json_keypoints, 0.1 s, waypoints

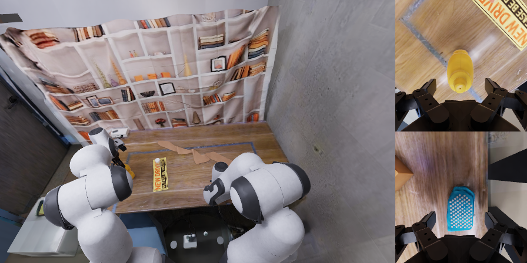R 353 -164 39, 0 -1 -100, -99 10 0, 85. L 538 460 181, 0 1 -100, -67 -74 0, 85. Camera -74 -26 1088, 69 -4 -72, -9 -100 -3
{"right": {"points": [353.3, -163.7, 159.0, 405.7, -169.7, 39.2, 301.3, -158.9, 38.9]}, "left": {"points": [538.3, 458.9, 301.1, 502.6, 420.8, 181.0, 572.7, 498.8, 181.2]}}

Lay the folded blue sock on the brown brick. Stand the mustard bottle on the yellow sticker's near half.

{"right": {"points": [353.3, -168.8, 141.2, 386.0, -172.3, 21.3, 321.3, -165.9, 21.1]}, "left": {"points": [538.7, 459.0, 293.0, 517.0, 435.7, 172.8, 560.3, 484.1, 173.2]}}
